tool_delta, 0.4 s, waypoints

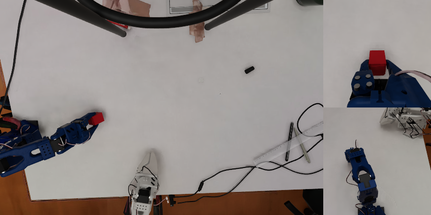R -217 715 -230, 40 91 10, 19 3 -98, 29. Camera 758, 0 97 -26, 100 0 0

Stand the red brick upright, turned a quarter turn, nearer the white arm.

R479530496492444519471
